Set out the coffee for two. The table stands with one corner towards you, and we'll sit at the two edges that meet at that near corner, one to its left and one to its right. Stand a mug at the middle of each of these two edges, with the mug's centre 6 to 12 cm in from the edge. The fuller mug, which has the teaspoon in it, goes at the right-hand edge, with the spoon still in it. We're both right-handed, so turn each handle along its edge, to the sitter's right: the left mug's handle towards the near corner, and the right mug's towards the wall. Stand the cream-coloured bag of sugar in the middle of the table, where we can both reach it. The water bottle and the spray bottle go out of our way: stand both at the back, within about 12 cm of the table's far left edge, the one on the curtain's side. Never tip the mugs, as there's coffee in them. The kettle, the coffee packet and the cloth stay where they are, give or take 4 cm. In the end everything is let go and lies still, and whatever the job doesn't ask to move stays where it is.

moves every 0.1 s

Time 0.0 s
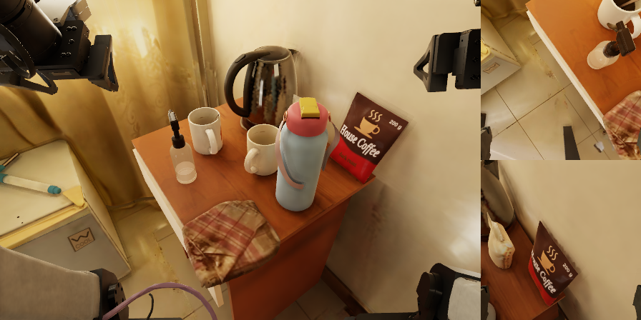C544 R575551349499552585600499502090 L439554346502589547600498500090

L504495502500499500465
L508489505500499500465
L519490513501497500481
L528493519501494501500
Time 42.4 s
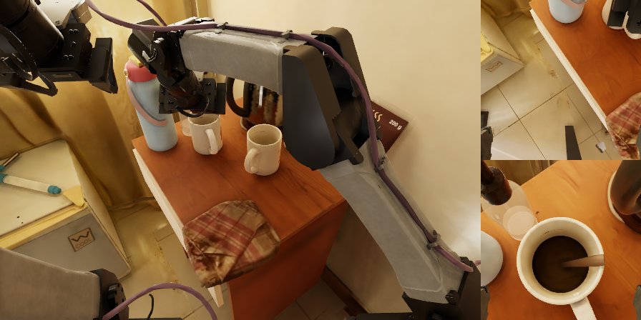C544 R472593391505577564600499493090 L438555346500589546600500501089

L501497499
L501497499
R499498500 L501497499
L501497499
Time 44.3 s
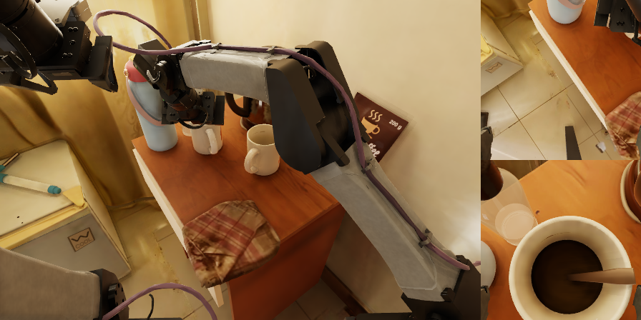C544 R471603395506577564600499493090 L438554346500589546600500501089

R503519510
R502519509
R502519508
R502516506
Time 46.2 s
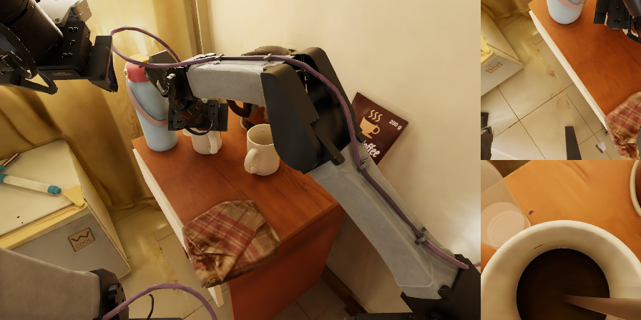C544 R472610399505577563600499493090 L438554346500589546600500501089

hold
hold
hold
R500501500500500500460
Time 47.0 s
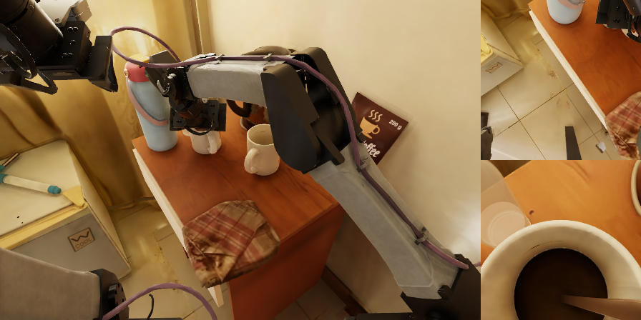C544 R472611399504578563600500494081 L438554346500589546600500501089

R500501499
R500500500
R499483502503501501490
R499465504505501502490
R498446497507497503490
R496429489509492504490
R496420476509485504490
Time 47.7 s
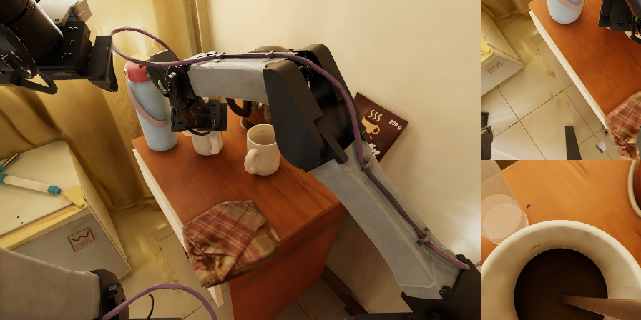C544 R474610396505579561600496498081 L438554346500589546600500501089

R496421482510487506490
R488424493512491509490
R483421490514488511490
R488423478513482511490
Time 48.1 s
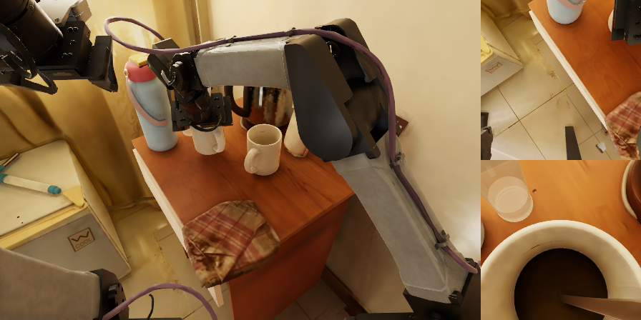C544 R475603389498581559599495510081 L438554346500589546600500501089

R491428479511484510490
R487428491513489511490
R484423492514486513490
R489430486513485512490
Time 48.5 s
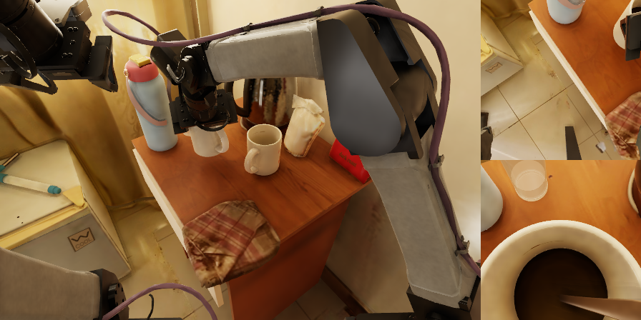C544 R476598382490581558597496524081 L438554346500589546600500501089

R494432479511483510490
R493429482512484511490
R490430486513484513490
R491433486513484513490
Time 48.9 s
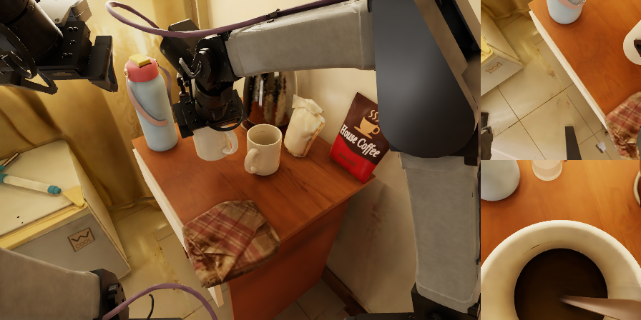C544 R479593373481582554592496538081 L438554346500589546600500501089

R493437486512484512490
R493438486512484512490
R494439487512484512490
R496440488512484513490
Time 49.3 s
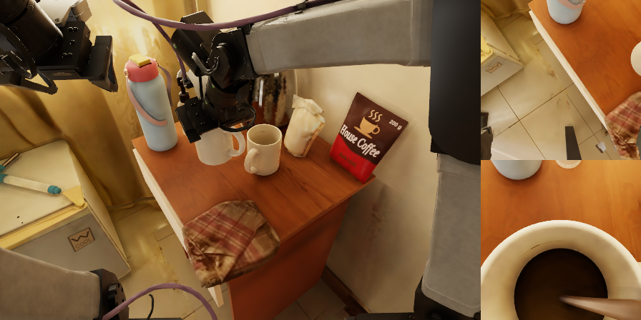C544 R481589366473583549585497552081 L438554346500589546600500501089

R497441489511484513490
R498442490511484513490
R500443491511484513490
R502447490511484512490
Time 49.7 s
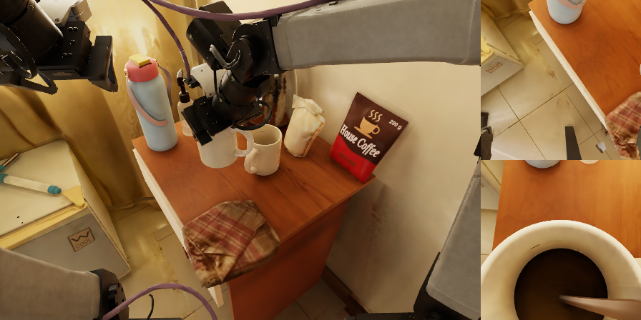C544 R484586361464582544577499564081 L438554346500589546600500501089

R502449490511483512490
R502451489511483512490
R503452489510483512490
R503453489510483511490
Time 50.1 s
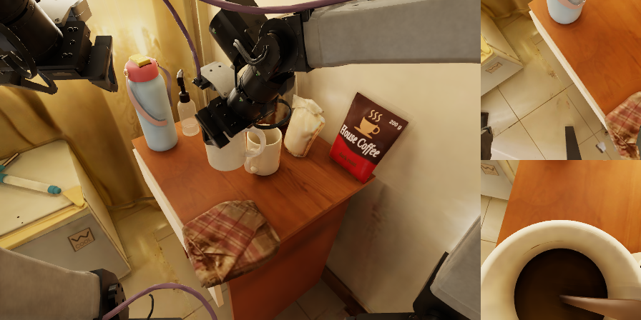C544 R489583356458582538568500574081 L438554346500589546600500501089

R504455489510482511490
R505457489510482511490
R506460487509482511490
R505462488509482510490
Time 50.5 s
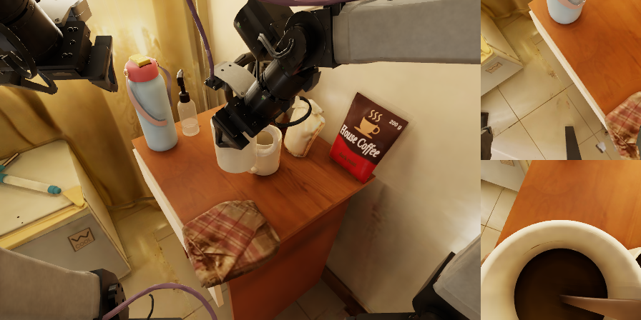C544 R494582353452582532557501582081 L438554346500589546600500501089

R505463488509481511490
R505465489508481511490
R506466488508480511490
R511471487508476510490
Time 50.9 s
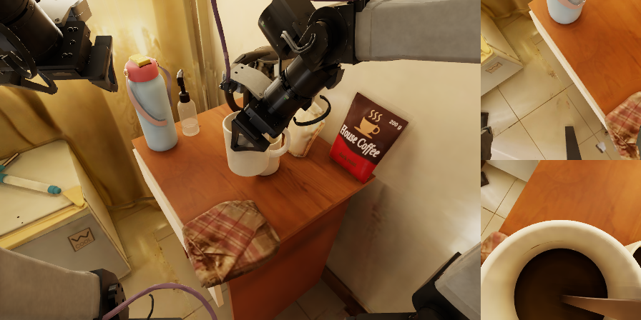C544 R500582351447581524545503589081 L438554346500589546600500501089

R516475485508472511490
R519482486507470511490
R519487487507468511490
R515494490507468511490
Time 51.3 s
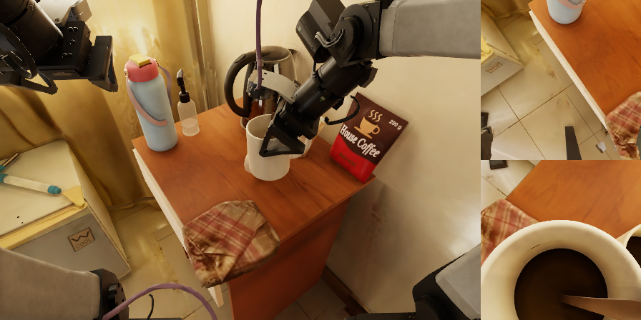C544 R511584350442581513525502597081 L438554346500589546600500501089

R511502493506468511490
R507512497504471510490
R505515499504474510490
R499508500505479511490
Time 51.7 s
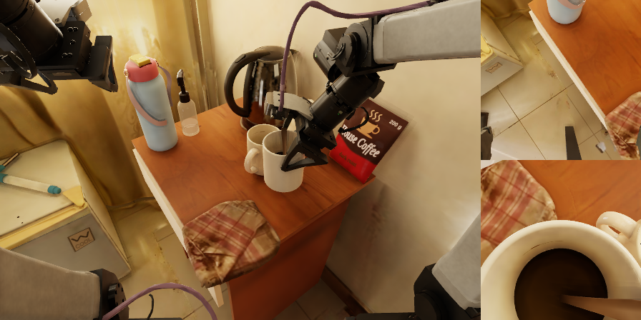C544 R518596351441581499503504600081 L438554346500589546600500501089

R495508500505483512490
R492509500504486512490
R490507499503490512490
R490506499502493511490
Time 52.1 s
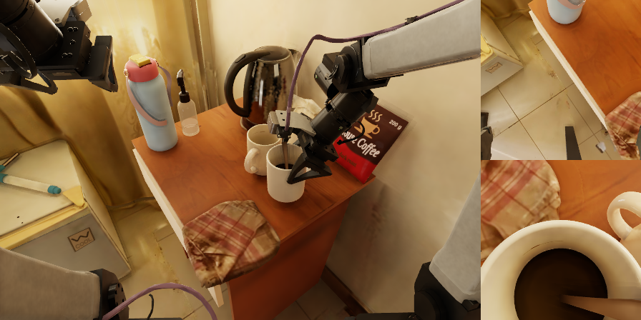C544 R520605352441581493491502600081 L438554346500589546600500501089

R489501499502496510490
R489498499502497510490
R489496498501498510490
R489494498500498509490
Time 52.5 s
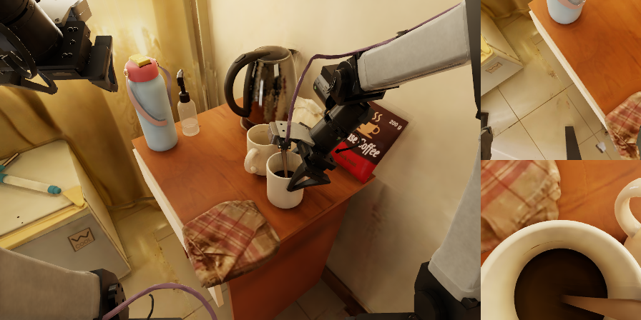C544 R519610353440580493489500599081 L438554346500589546600500501089

R490493498500498508490
R492496497499499507490
R493499496498499506490
R494500494498499505490
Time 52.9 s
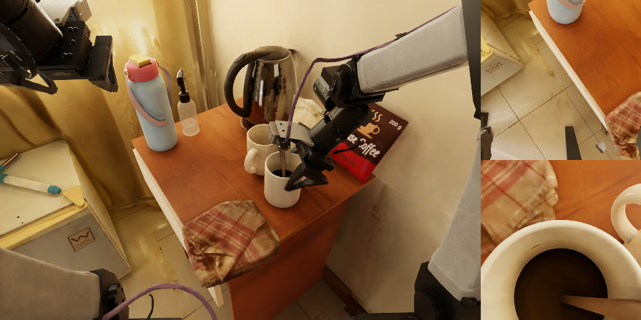C544 R519611353438578494489499599081 L438554346500589546600500501089

R496501494497499503490
R498502493497499501490
R498502493497499501490
R498502493497499501490
R498502493497499501490
R498502493497499501490
R498502493497499501490
R499502493497499501490
R499502494
R499502495
R497496497499500504514
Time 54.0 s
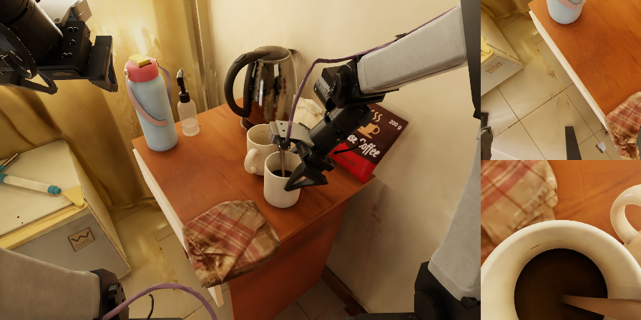C544 R518611353437578494489499599081 L438554346500589546600500501089

R494490499500500506509
R496480499501499506509
R498469500501499506500
R502460500501500505500
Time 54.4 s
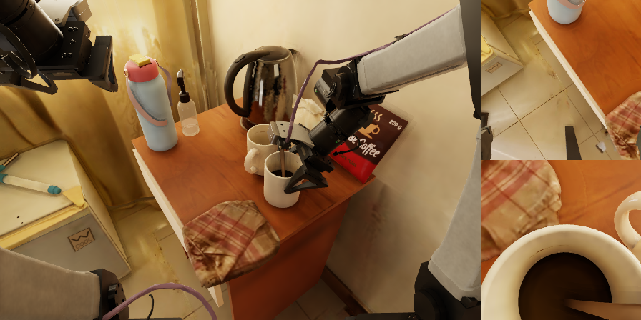C544 R518610352435576492488500599089 L438554346500589546600500501089

R506452502501500504500
R511447500501506503500
R515446496500510503500
R518451491499517503500
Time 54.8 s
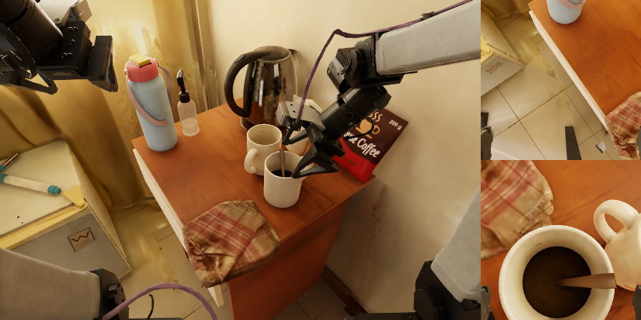C544 R522599354434575498493497600089 L438554346500589546600500501089

R518457490498523504500
R518464487497526504500
R518469488497528505500
R518469493499529505500
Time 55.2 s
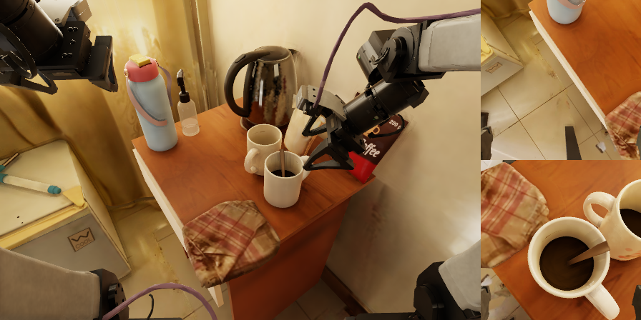C544 R528590349433574512517499599089 L438554346500589546600500501089

R519470496500530505500
R520470497501530506500 L506500502
R521470497502530506500 L513500504
R521471498502529506500 L524506508
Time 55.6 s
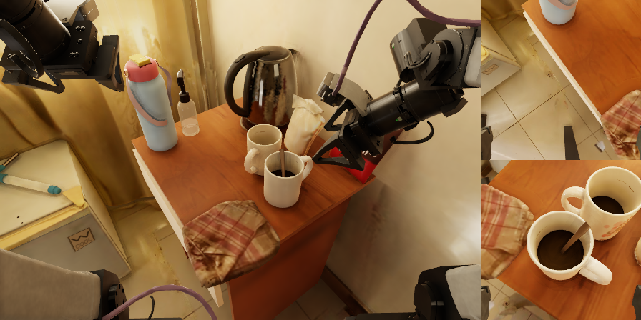C544 R534584347436570531543499590089 L442554346502589546600499497089

R519472499503527505500 L529512511499498500500
R517476501502523505500 L526515512499497500500
R517478501503521504500 L524520514498495501500
R518478501503520504500 L525523517498494501500
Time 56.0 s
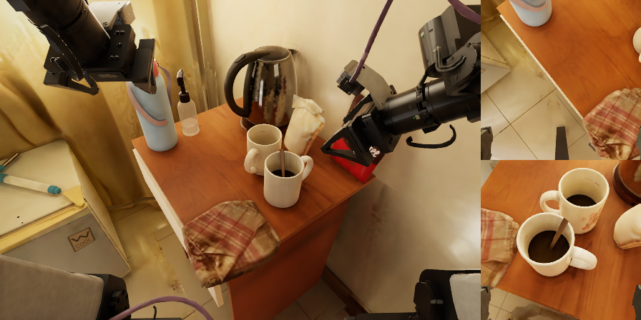C544 R539579346441567545561501579089 L454557348505589545600498494089

R518477500504520504500 L529526520497494502500
R514479501504516503500 L519522517497494502500
R515479501505516503500 L518521518497493502500
R517478501505517503500 L521522518497494502500
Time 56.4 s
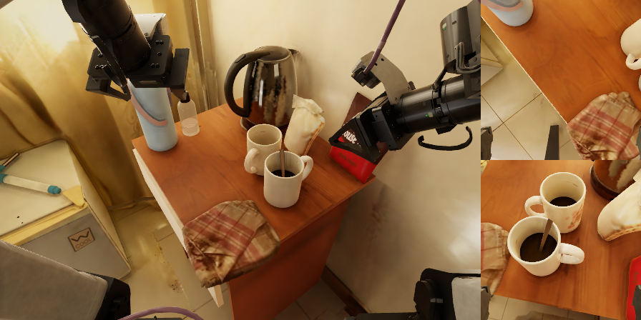C544 R543575345447565554572501569089 L464562352504591542600498494089

R521475501506519503500 L527526520496495502500
R516477501506516502500 L521522516497495502500
R518477501506516502500 L520521517496494502500
R520476501506517502500 L522520518496495502500
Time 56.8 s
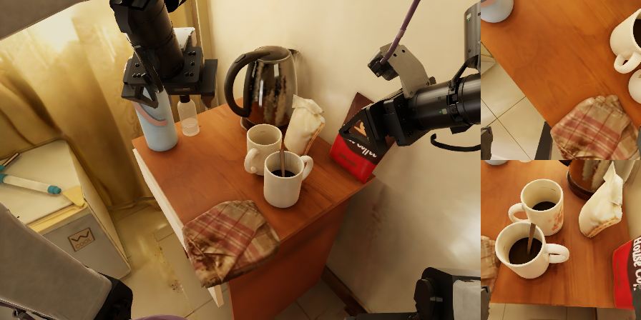C544 R547571345454563563581501558089 L473568356504593537600498495089

R524473502507519503500 L530522521495496502500
R518475501506515502500 L522517517497496502500
R519472502506516502500 L522516517497495502500
R522469502507517502500 L523516517496495502500
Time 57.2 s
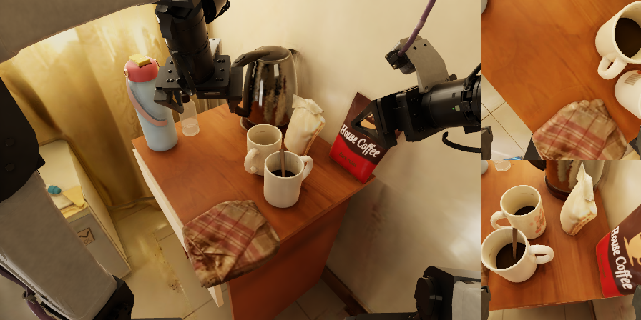C544 R553568345462561569589502546089 L483574360504595532600498495089

R527463503508519501500 L530520520494496502500
R521465501509515501500 L522520514494496503500
R521465502508515500500 L520522511493496503500
R524466501508517500500 L522522510492495503500
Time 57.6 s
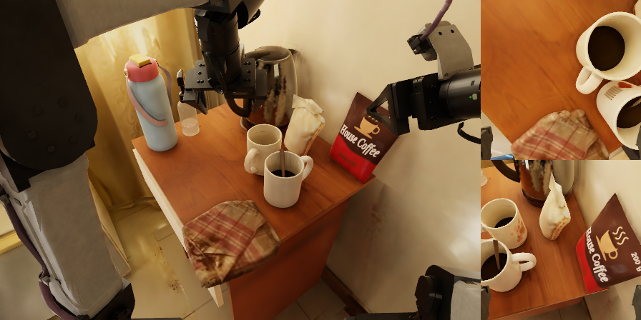C544 R559564346472559576594502534089 L493578365503596528600497496089

R527463502508518500500 L525522512492496503500
R528463503508518500500 L526526510491496503500
R526465502507516500500 L521525506491496503500
R523469502507515500500 L517522504492496503500
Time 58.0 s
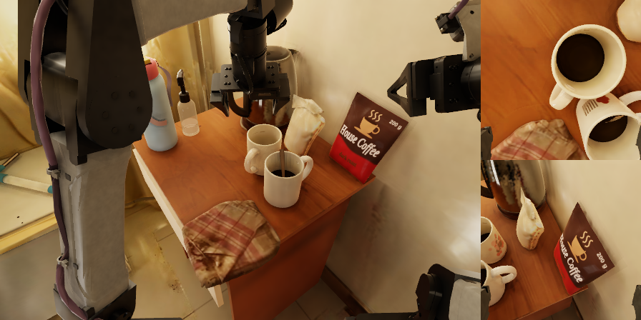C544 R566557347484556581598501519089 L503584370503597523600497498089

R516473500507511500500 L509517501494496503500
R514476500506510500500 L507516500494497503500
R514475501506509499500 L505516500494497503500
R514474501506509499500 L506516501495497503500
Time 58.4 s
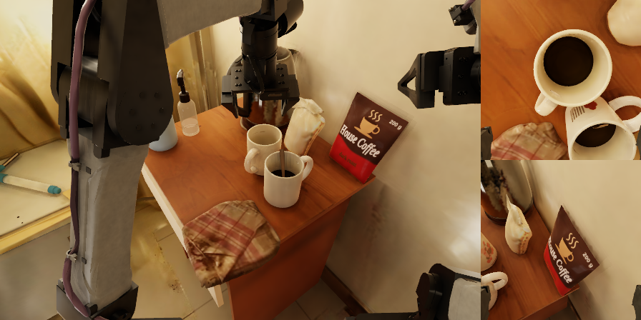C544 R570556348489556582599501512089 L507586372503598521600497500089

R512474501506508499500 L505518500495498504500
R511476500506508499500 L504517499495498504500
R510478500506507499500 L502516500495498503500
R510480500507507499500 L501517500496498503500
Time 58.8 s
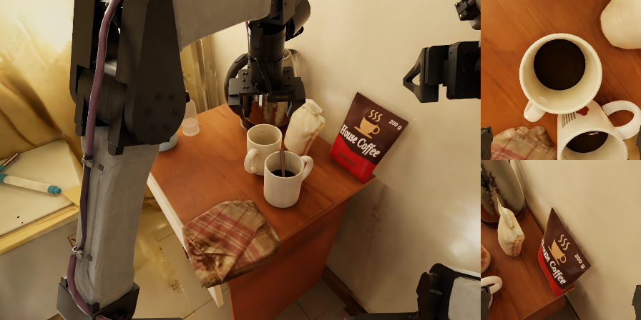C544 R572555349493557582600502508089 L510588372503598520600497501089

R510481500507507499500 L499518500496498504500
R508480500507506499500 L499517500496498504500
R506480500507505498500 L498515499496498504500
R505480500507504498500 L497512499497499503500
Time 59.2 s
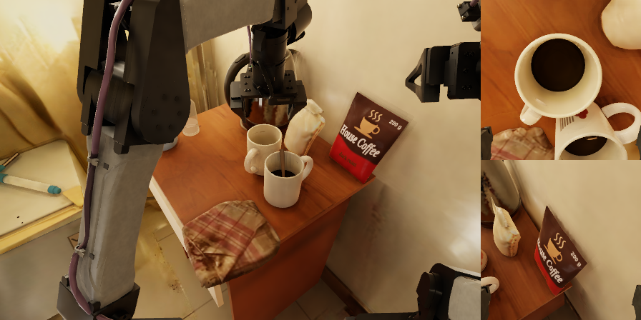C544 R573556349495558581600502505089 L510589373503598519600497501089

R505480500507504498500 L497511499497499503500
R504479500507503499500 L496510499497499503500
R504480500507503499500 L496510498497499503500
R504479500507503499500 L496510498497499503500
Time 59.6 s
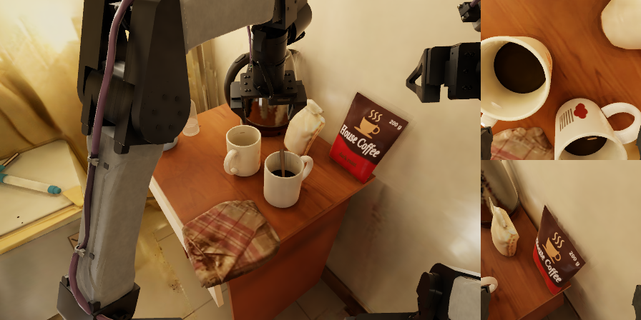C544 R574556349495558581600502505089 L511589373503598519600497501089

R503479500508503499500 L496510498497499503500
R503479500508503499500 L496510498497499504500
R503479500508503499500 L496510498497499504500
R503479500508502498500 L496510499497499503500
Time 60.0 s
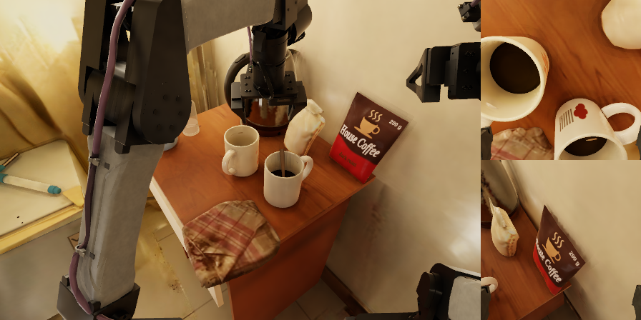C544 R574556349495558581600502504089 L511590373503598518600497501089

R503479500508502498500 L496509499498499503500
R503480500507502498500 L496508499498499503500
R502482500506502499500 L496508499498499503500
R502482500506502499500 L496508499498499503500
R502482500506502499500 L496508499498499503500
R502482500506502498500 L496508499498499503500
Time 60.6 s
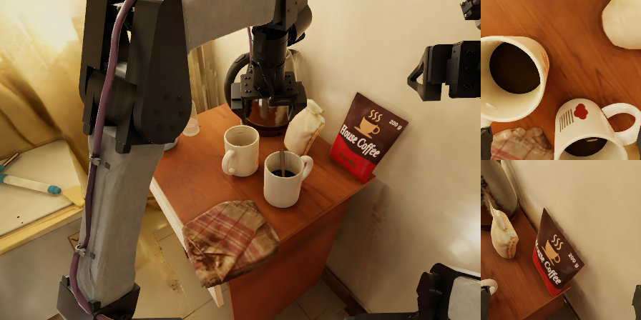C544 R574555349496557582600502504089 L511590373502598518600497502089

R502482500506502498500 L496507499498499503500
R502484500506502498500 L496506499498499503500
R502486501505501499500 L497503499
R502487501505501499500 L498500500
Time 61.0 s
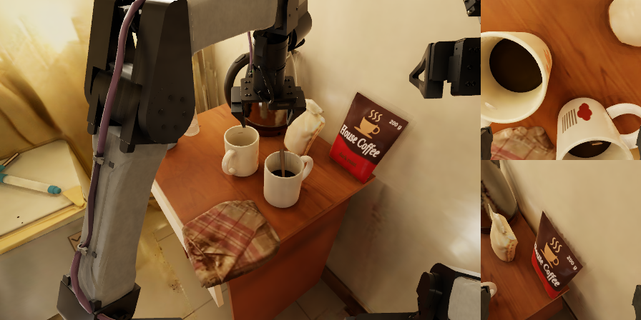C544 R574554349497556583600501503089 L510592372500599516600499502089

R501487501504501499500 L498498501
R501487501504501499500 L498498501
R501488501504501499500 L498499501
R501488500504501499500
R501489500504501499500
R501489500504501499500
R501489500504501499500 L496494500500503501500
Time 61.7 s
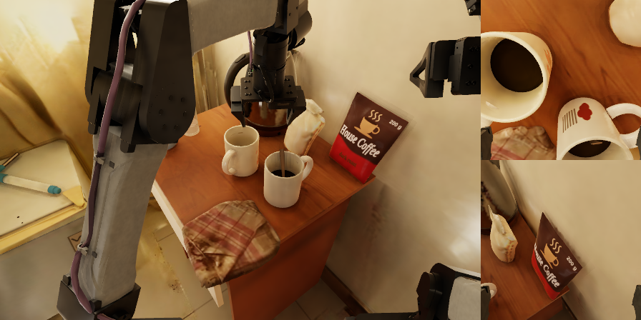C544 R574554349497556583600502503089 L510592372500599516600499502089

R501489500504501499500 L493489499499505501500
R501489500504501499500 L486485498498511500500
R501489501503500499500 L481484495496517500500
R501491501503500499500 L472487492493523501500
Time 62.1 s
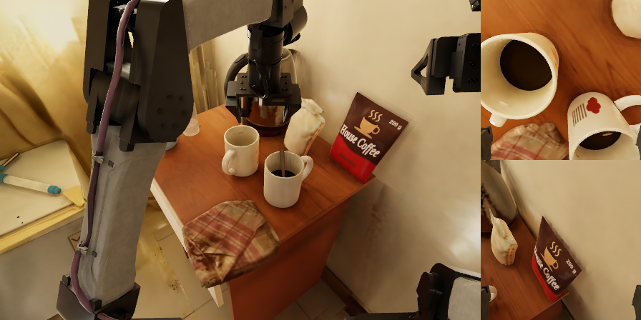C544 R574552349497554584600501503089 L507590372500599513600501493089

R501495501 L469485490492526500500
L471487488493528499500
L474489487494529499500
L483489488496522498500
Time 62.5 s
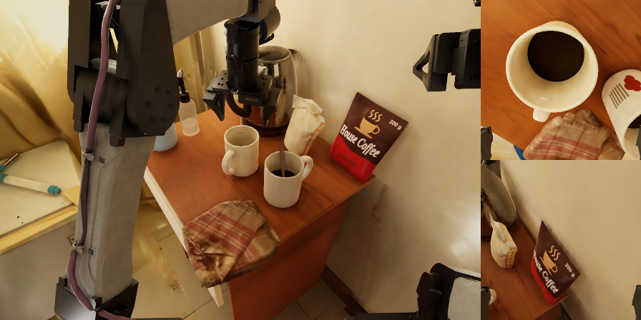C544 R574551349497553585600501503089 L497590371499600505596502471089

L486494488496520498500
L488498490496518498500
L489498490497515498500
L490497493498513498500
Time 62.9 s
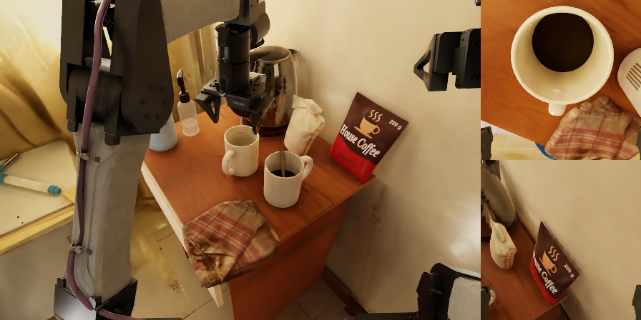C544 R575551349498552585600500502089 L493592370498600500590502457089

L493497494499511498500
L494496495500511498500
L496496495500508497500
L497496498501506497500
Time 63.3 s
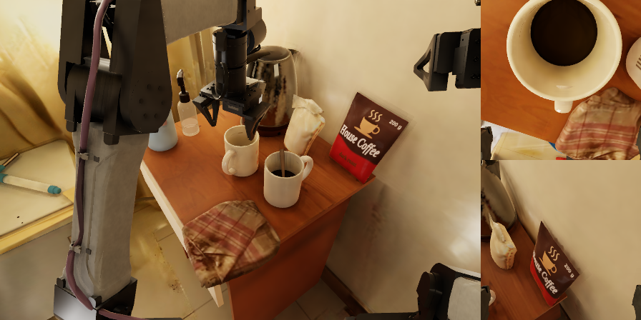C544 R575551349498552585600500502089 L492594369497600497586502450089

L498497500502505497500
L499498501502504497500
L500497501502503497500
L500495501502502497500
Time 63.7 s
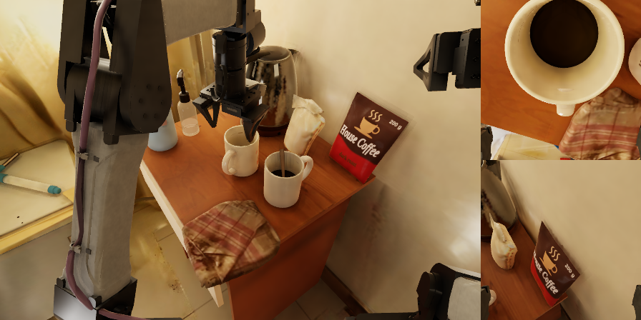C544 R574551349497552585600501503089 L492595369497600498585501447089

L499494500502502497500
L499494499502502497500
L499494499501501497500
L499494499501501497500
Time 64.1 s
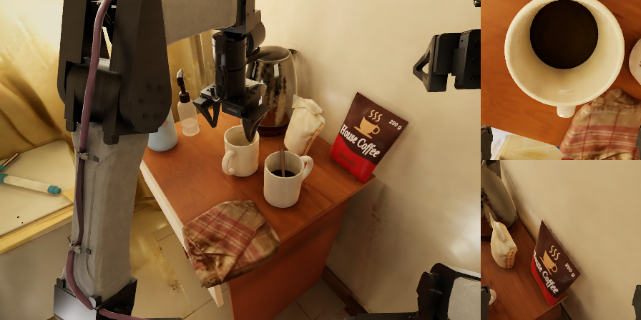C544 R574551349497553585600501503089 L491595369497600498584501447089

L499494499501501497500
L499494499501501497500
L500494499501501497500
L500493499501501497500
L500494499501501497500
L500494499501501497500
L500493499501501497500
L500494499501501497500
L500494499501501497500
L500493499501501497500
L500494499501501497500
L500494499501501497500
L500493499501501497500
L500494499501501497500
L500494499501501497500
L500494499501501497500
L500493499501501497500
L500494499501501497500
L500494499502501497500
L500494499502500497500
L500494498501500497500
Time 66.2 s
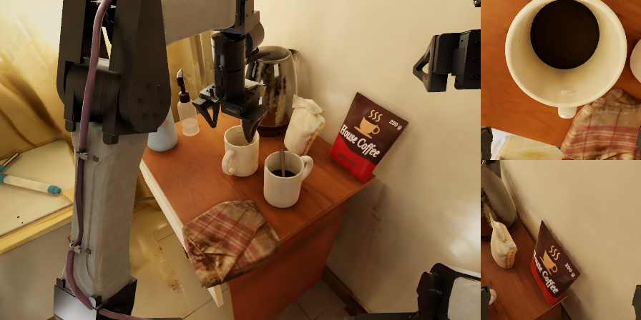C544 R574551349497553585600501503089 L491596369497600498584501446089

L500492499502500497500
L500492499502500497500
L501492499502500497500
L503498502502500497500
L505504505502500497500
L508516510502500497500
L509525513
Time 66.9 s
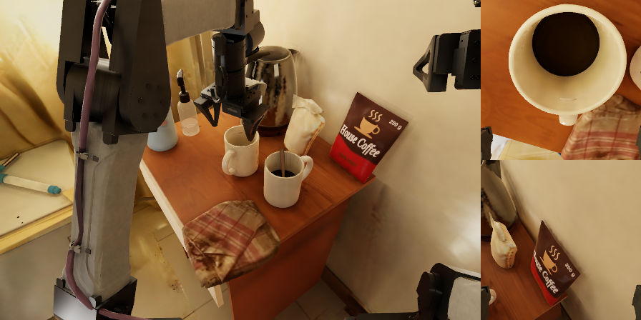C544 R574551349497553585600501503089 L492596371499600500584501446089

L509525510
L509528509
L508525508
L507521507
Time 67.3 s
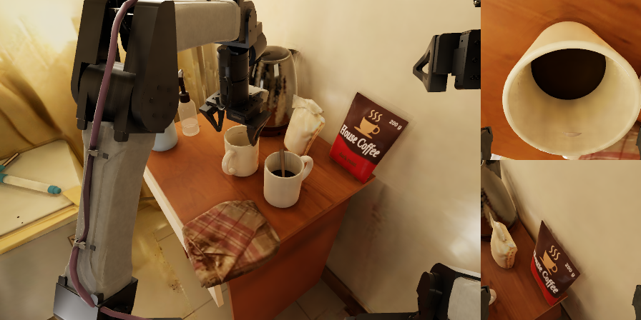C544 R574551349497553585600501503089 L494603375499600500584501446089

L507520505
L506518505
L505517504
L505516504
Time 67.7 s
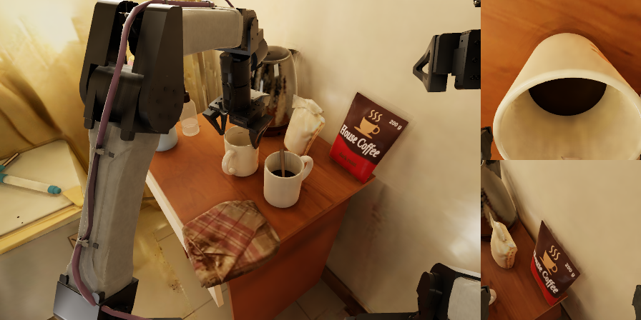C544 R574551349497553585600501503089 L495606376500600500584500446089

L504513502
L504513502
L504513503
L504513503
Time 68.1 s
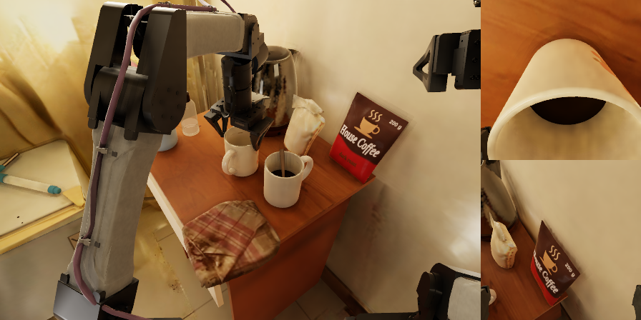C544 R574551349497553585600501503089 L495609377500600500584500446089

L503512502
L503509501
L503506501
L502506500
L502506500
L502506500
L502506500
L502506500
